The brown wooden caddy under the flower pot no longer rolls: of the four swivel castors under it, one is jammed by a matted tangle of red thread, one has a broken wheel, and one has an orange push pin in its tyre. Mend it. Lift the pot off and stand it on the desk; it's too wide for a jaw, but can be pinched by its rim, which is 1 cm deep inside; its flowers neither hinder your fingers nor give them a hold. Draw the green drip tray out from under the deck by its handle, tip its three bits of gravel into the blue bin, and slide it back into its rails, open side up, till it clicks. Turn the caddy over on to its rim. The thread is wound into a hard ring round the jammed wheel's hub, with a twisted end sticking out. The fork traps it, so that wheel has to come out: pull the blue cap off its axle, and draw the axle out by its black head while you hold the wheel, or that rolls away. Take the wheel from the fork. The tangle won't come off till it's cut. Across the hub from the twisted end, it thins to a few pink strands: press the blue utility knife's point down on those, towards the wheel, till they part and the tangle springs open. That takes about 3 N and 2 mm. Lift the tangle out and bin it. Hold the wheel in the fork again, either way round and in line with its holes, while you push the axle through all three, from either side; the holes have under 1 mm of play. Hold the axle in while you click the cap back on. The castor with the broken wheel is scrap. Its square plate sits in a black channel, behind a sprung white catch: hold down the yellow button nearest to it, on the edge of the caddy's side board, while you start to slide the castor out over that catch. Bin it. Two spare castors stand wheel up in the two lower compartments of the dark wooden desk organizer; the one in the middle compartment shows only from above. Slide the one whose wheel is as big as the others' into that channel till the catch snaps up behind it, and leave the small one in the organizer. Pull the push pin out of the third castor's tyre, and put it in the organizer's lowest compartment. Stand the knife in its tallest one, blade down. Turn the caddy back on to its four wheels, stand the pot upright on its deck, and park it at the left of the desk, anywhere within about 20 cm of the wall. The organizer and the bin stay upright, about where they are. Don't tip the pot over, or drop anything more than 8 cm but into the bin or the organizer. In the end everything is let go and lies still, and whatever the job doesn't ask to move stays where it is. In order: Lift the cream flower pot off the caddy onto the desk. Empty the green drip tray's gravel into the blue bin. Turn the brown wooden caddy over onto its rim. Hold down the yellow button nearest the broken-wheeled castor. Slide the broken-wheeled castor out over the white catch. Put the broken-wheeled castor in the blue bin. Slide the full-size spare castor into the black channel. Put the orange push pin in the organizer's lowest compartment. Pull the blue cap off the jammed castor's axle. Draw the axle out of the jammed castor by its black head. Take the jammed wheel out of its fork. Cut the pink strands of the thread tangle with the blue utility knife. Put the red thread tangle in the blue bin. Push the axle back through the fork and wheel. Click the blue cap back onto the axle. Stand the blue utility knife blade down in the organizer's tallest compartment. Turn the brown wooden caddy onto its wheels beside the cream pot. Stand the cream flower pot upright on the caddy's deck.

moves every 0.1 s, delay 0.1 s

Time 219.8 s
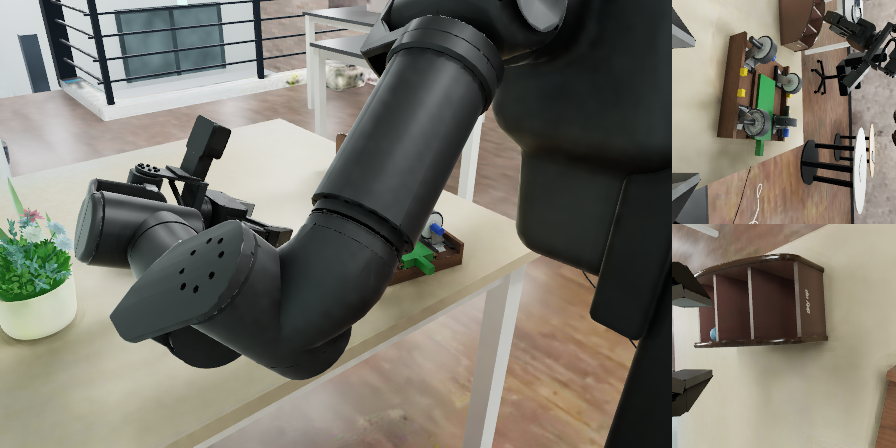C528 R519592546461580546422498438054e621539514 L478592434571543556562500422097e487557334

R502502470492503495516
R500502462491502494511
R500500478495501497500
R499501476494501497516
R502502470492503495516
